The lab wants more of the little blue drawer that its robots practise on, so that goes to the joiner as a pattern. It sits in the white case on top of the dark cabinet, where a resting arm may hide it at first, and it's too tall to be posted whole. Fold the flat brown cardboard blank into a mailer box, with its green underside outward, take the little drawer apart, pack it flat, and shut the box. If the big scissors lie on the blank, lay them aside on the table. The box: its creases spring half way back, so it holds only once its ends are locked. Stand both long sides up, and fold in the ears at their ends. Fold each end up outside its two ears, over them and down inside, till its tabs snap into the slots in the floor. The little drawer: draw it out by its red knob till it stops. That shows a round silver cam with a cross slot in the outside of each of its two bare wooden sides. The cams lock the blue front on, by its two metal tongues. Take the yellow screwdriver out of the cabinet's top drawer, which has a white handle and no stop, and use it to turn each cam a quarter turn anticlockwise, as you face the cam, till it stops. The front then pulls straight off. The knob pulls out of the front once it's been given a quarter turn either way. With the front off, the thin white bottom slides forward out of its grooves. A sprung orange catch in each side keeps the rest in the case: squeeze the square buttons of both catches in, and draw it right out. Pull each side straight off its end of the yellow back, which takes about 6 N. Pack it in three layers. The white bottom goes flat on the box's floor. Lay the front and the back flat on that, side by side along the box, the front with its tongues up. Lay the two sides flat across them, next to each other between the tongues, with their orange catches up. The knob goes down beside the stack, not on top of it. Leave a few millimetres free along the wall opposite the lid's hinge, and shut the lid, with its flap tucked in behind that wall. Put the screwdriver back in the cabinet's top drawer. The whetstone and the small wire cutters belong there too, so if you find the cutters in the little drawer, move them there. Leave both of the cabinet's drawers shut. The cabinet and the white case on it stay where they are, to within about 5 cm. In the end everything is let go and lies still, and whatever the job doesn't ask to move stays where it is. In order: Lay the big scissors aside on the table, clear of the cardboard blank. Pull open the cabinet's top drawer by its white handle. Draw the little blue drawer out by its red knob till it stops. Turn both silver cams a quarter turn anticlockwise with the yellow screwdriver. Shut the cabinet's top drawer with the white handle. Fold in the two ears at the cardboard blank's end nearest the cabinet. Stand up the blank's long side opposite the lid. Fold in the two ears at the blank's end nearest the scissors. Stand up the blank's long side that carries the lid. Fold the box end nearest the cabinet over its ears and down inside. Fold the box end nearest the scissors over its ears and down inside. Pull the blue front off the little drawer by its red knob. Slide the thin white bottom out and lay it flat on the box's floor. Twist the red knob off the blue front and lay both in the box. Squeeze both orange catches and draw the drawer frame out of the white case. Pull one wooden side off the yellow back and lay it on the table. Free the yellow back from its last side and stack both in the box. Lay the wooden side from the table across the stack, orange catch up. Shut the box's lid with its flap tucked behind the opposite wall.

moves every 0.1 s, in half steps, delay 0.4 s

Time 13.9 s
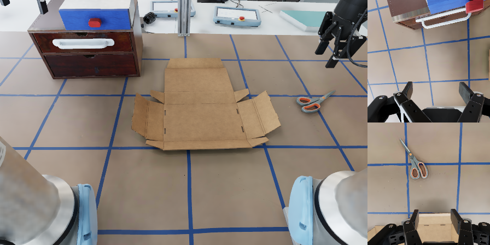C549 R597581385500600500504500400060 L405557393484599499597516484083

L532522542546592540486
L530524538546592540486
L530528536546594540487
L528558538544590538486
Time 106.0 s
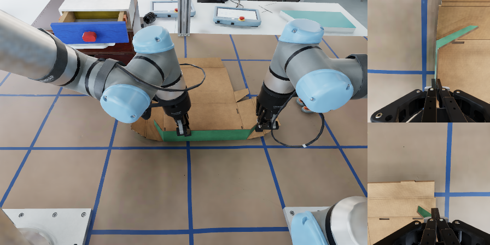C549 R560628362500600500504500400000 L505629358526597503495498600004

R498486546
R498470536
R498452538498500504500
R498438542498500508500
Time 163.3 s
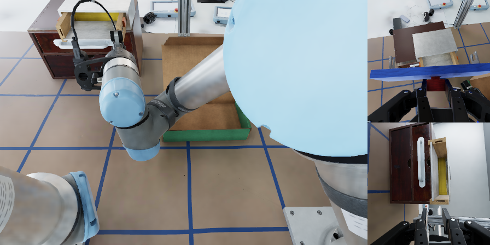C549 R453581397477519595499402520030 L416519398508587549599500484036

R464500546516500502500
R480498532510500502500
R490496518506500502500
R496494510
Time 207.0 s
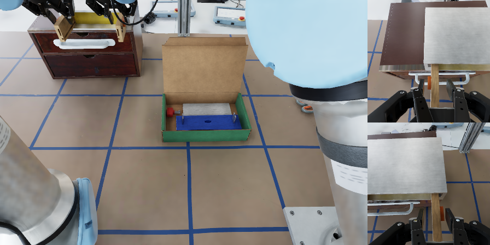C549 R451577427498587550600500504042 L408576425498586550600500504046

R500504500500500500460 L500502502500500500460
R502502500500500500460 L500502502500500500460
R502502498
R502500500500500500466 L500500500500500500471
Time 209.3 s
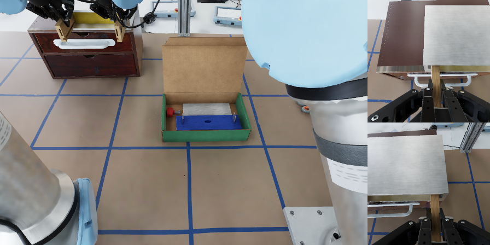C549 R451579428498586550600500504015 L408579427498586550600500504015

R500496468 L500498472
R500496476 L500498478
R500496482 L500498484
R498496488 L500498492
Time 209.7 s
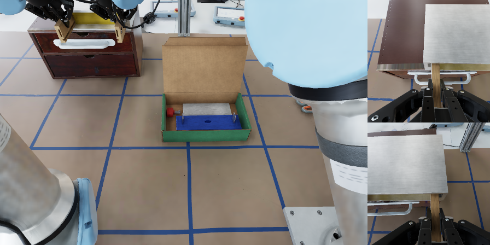C549 R451579426498587550600500504015 L408579425498587550600500504015

R498496492 L500498496
R498496494
R498496496
R498496496
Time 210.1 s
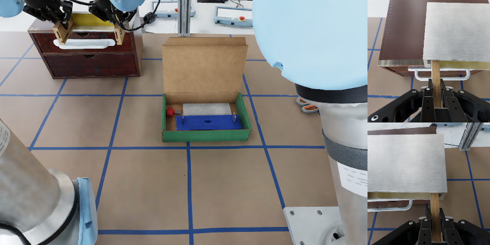C549 R451579424498587550600500504015 L408578422498587550600500504015

R500496498
R500496500
hold
hold
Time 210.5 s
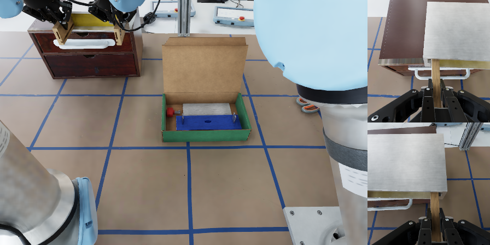C549 R451579423498587550600500504015 L408578422498587550600500504015

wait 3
R500498500 L498500502500502500490
R500498500500502500490 L496500500500504500490
R498498498 L496500500500506500490
R498500496500504500490 L496500500500508500490
R498500496 L496500496498506500490
R498500494500506498490 L498500490
R498502494 L498500486
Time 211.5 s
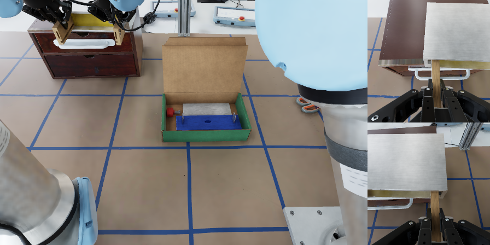C549 R451579423498587550600500504015 L408578422499586550600500503015

R498502494 L500502482
R498504494 L500502484
R498504494500504500490 L500504486
R498504492 L500504490
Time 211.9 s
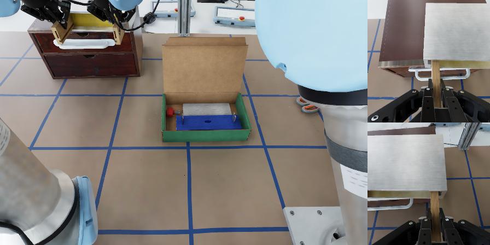C549 R451578422498587550600500502015 L407578422500587550600500500015

R500504488 L500504492
R500504486 L500504494
R500504482 L500504494
R500502486 L500502496
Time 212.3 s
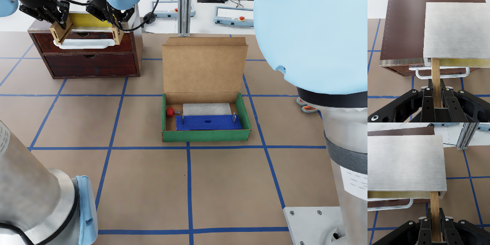C549 R450578422500587550600500501015 L407578421500587550600500500015

R500500490
R500500494
R500500496
hold
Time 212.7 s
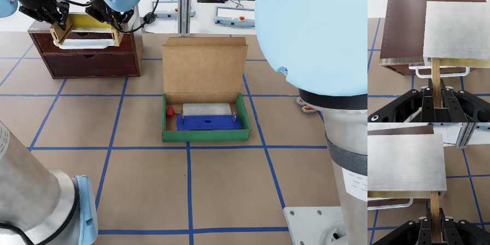C549 R450579420500587550600500500015 L407578420500587550600500500015

hold
R500500498500500500527
R500500498500500500527
R500500500500500500527
R500500500500500500527
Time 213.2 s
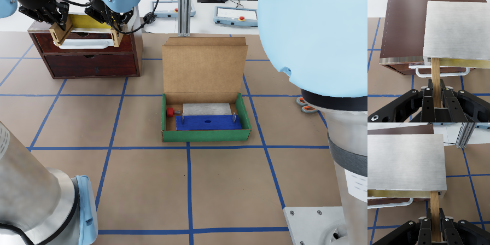C549 R450579419500587550600500500015 L407578420500587550600500500015

R500500500500500500525
R502504502500500500509
R502504502
R502504500
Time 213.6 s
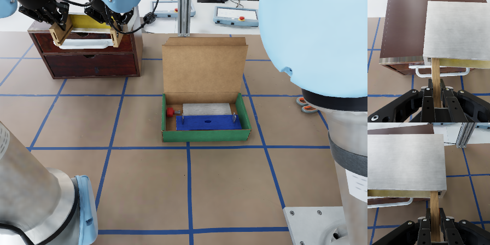C549 R450579419500586550600500500025 L407578420500587550600500500015

hold
hold
hold
hold
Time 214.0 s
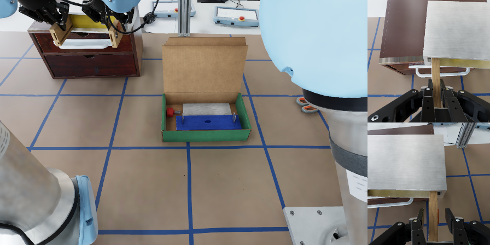C549 R450579419500586550600500500042 L407578420500587549600500500015

hold
R498486494
R498476488
R500448470 L500498500502502500490
R498422456 L498498502
R498418454 L496498502502506500490
R498424458 L496500502500506500490
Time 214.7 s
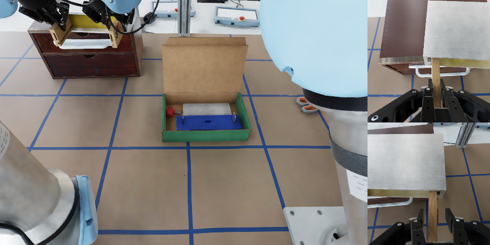C549 R451579419500586550600500500042 L407578420500587549600500500015

R500446470 L496500500500508500490
R500466480 L496500500500506500490
R500480488 L496500494
R500490494 L498500486
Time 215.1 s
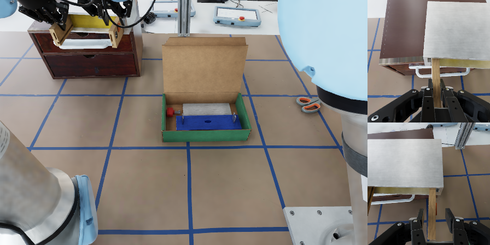C549 R450571415500587550600500500042 L407578420501587550600500499015

R498494496 L498500480
R498496498 L498502474
L498502478
L498502484
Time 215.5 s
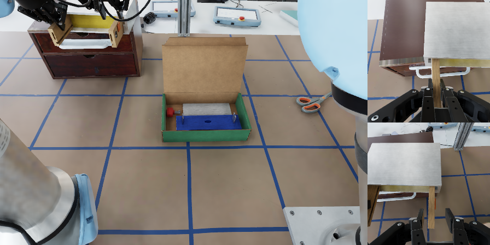C549 R450566412500587550600500500042 L406578420502587550600500496015

L500502490
L500502494
L500502496
hold
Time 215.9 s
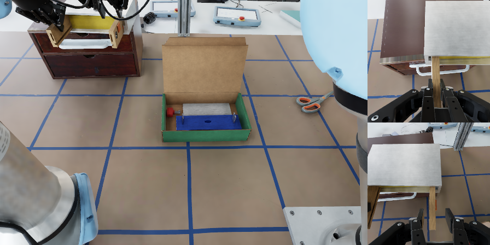C549 R450566411500586550600500500042 L406578418502586550600500496015

hold
hold
hold
hold
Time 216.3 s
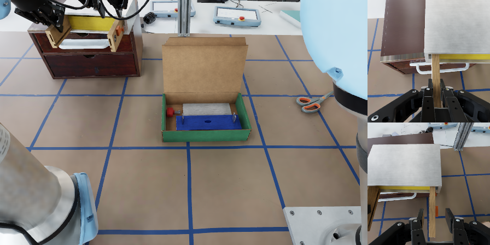C549 R450565411500586550600500500042 L406578417502587550600500496015

L502502502
L502500496
L502500490
L502500484
L502500478
L500498480
L500498486
L502498492
L502498496
hold
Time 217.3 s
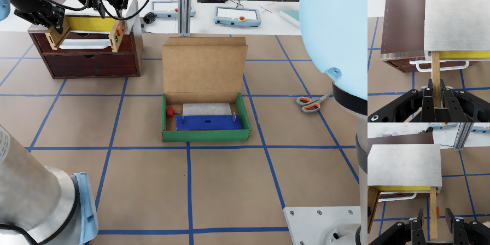C549 R450566412500586550600500500042 L406578415502587550600500496015

hold
hold
hold
hold
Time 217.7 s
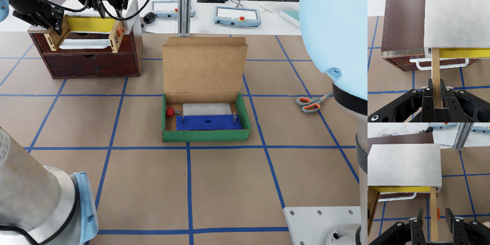C549 R450566412500586550600500500042 L406578413502587550600500496015

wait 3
L500500490
L498498478
L498498460
L498498446
L496500442
L498500442
L498502458
L498502472
L498502484
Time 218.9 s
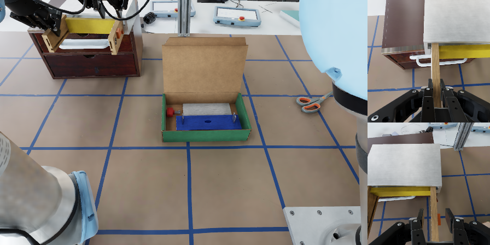C549 R450566412500586550600500500042 L406578410502586550600500496015

L498502492
L498502496
L500502498
hold
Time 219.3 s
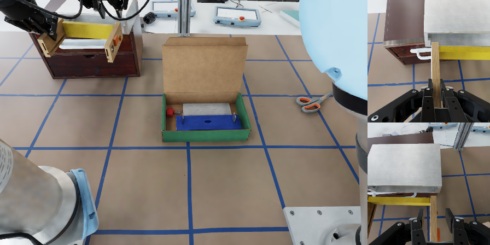C549 R450566412500586550600500500042 L406578404502586550600500496015

hold
hold
hold
L498500484
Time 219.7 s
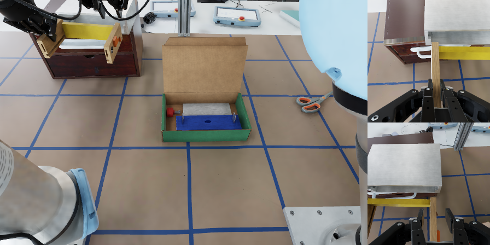C549 R450566412500586550600500500042 L406578403502587550600500496015

L498502468
L496506426
L496508390
R490506510502500500510 L496508386
R480510518504502500510 L496508394
R460522536508504500530 L498506426
R444532550512504500530 L500504454
R436538558514506500540 L500502476
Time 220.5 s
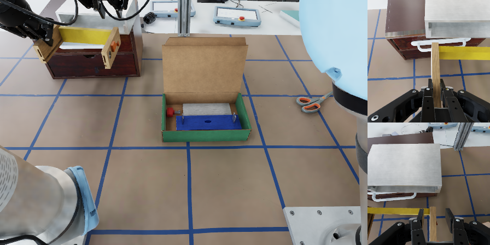C549 R450566412500586550600500500042 L406578398502587550600500496015

R432544562514506498536 L500502488
R446550558510504500528 L500500494
R462558552508502500515
R476548544504502500509
